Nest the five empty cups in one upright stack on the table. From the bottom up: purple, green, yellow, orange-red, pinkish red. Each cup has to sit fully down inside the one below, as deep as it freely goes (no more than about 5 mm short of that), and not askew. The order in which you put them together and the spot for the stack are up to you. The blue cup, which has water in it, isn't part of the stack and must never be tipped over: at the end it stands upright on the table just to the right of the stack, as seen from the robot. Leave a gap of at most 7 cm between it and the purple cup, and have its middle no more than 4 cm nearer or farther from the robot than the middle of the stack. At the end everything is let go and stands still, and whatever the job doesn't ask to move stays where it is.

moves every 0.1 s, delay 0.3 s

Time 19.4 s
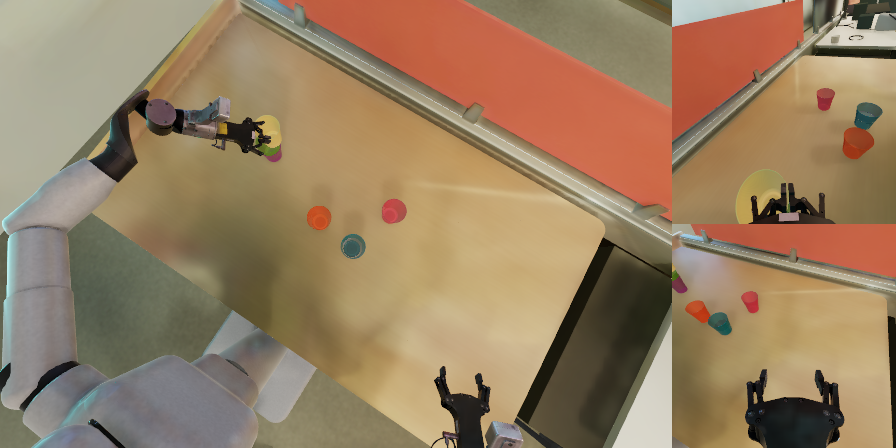C581 R568676197514559580599499483071e508678100 L451697342582556507500513401003e354648272

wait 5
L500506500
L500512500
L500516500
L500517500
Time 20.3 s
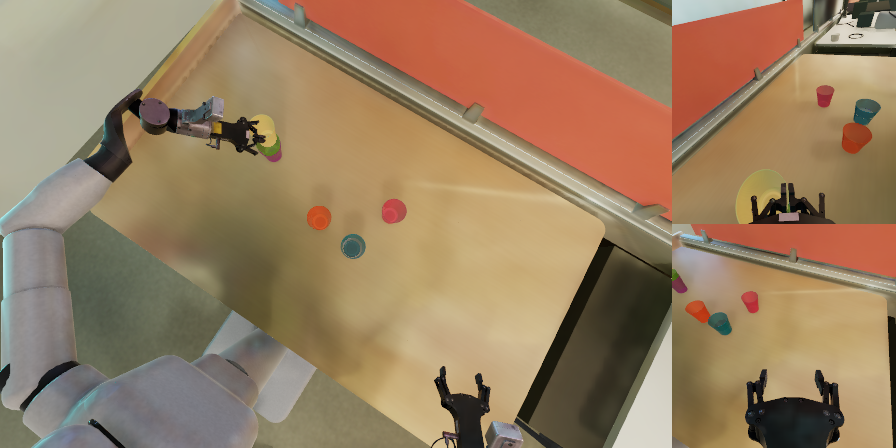C581 R568676197514559580599499483071e508678100 L449698342582556507499513401003e353648271

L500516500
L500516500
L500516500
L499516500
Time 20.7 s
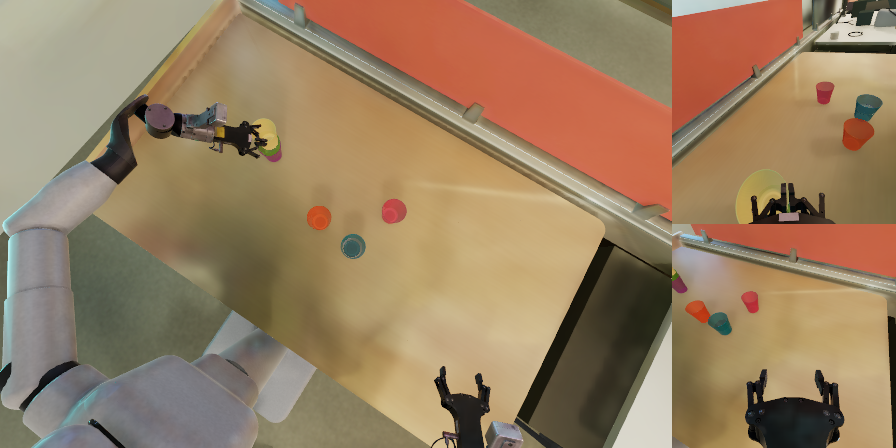C581 R568676197514559580599499483071e508678100 L449704342582556507499513401003e354650271

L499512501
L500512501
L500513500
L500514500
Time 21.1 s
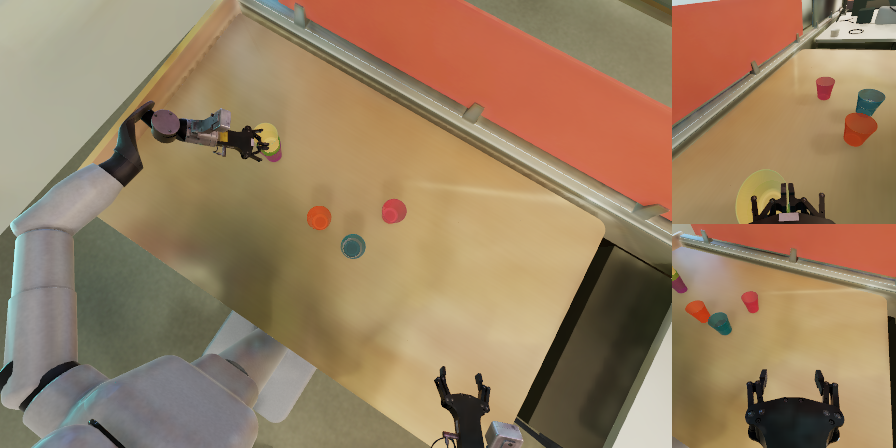C581 R568676197514559580599499483071e508678100 L449709342582556507499513401003e355652271

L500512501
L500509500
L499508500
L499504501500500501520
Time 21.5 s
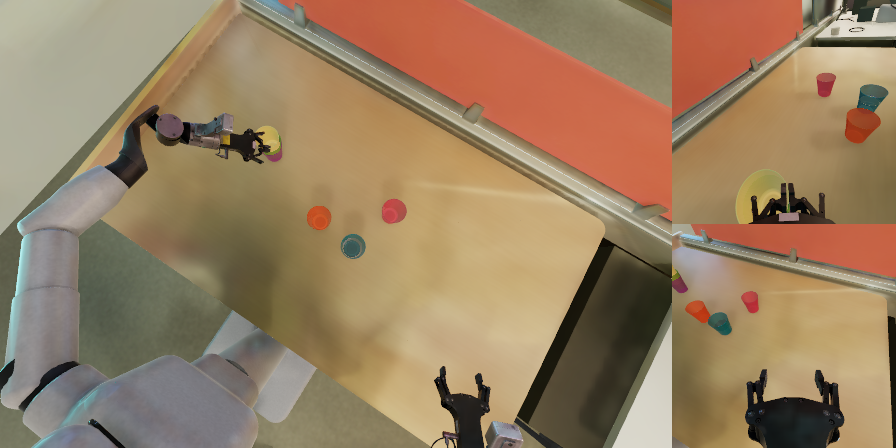C581 R568676197514559580599499483071e508678100 L449714342582556507499513401003e357653271

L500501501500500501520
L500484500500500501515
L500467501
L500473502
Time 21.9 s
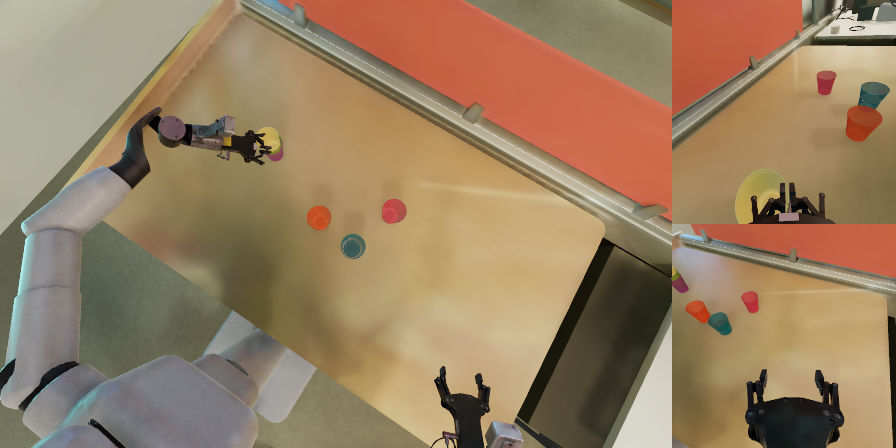C581 R568676197514559580599499483071e508678100 L449716342582557507499513401012e357654271

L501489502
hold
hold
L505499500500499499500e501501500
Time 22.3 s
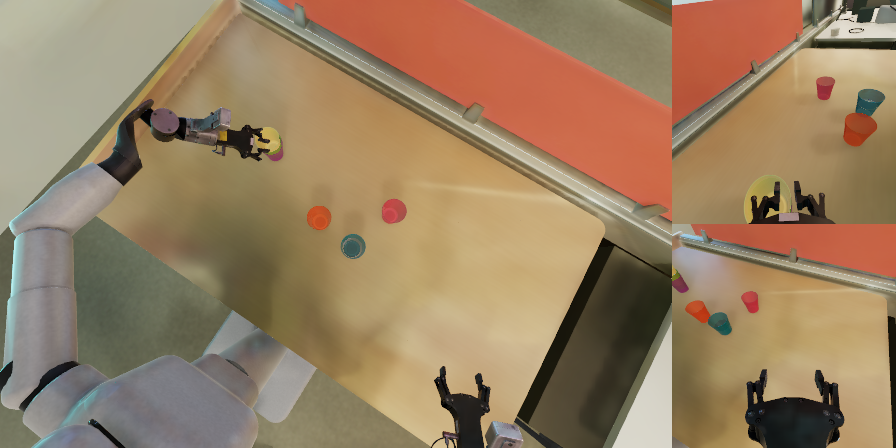C581 R568676197514559580599499483071e508678100 L449708342582557506499513401021e355651271

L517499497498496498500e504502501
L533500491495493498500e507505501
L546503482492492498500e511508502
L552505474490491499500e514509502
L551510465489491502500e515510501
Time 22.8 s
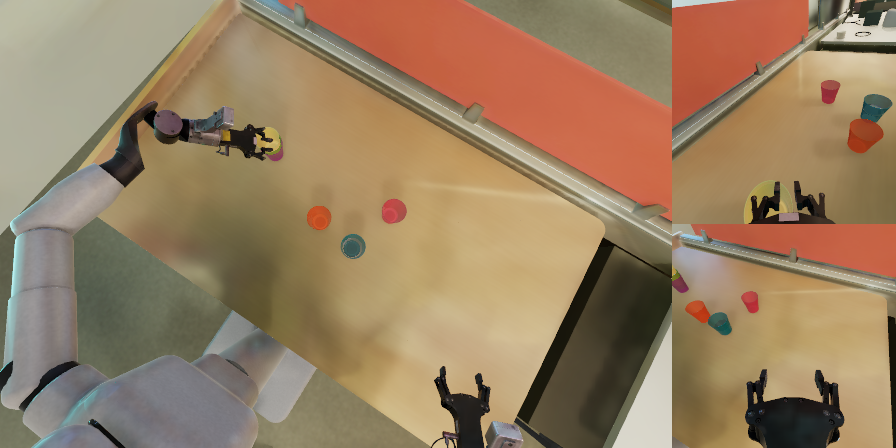C581 R568676197514559580599499483071e508678100 L453708342582556510505511401021e356652271

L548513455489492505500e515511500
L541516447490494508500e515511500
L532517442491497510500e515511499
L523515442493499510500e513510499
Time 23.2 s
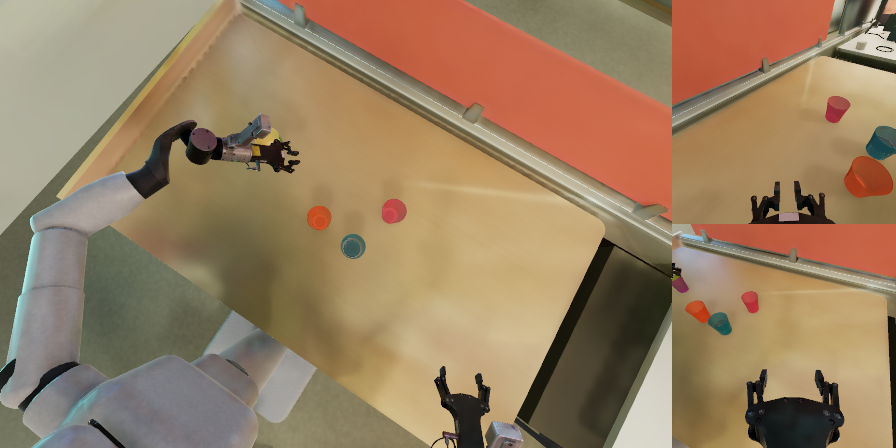C581 R568676197514559580599499483071e508678100 L473711332579559514520496402021e361655272

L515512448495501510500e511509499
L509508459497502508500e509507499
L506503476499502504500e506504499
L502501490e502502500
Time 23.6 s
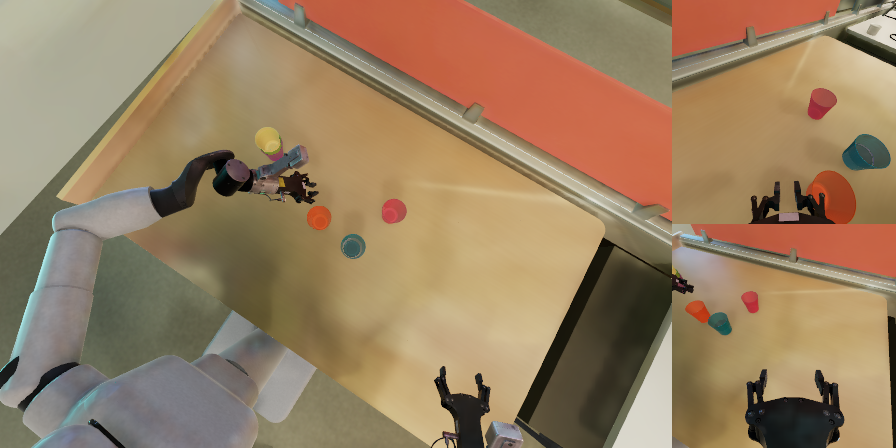C581 R568676197514559580599499483071e508678100 L484719310569572511527488405021e367659272

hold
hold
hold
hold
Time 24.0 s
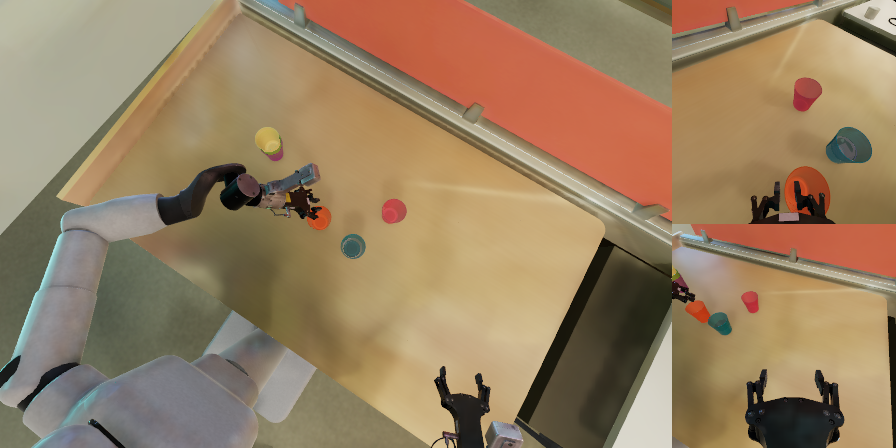C581 R568676197514559580599499483071e508678100 L486720301565576508526488404021e369661272

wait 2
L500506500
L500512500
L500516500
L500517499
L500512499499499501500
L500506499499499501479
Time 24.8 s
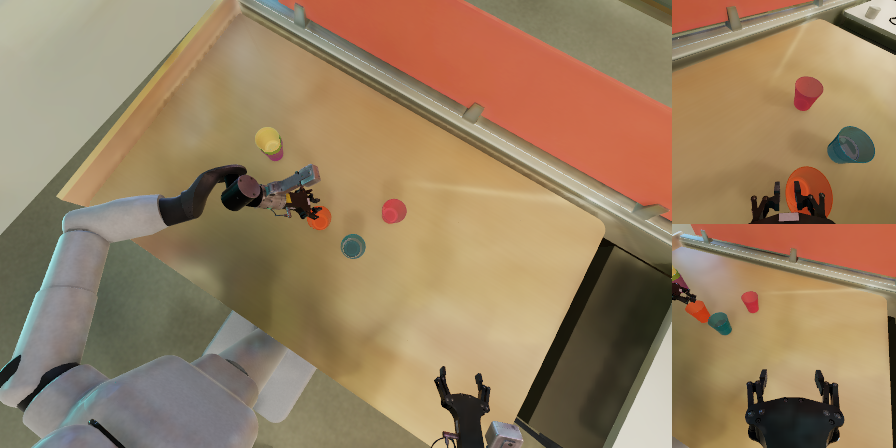C581 R568676197514559580599499483071e508678100 L486722301565575508526488404021e369661271

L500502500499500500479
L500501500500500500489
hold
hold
